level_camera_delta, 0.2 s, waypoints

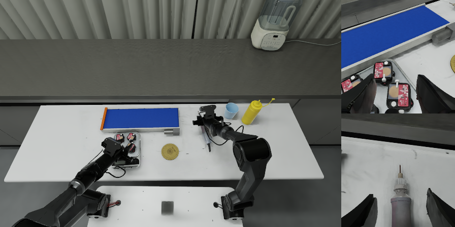R 183 857 570, -15 66 74, 98 0 19, 53. L -215 797 377, 37 51 78, 87 9 -48, 44. Camera 933, 0 82 57, 100 0 0

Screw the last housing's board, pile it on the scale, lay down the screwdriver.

R499496500501500500501 L500500500500500500499
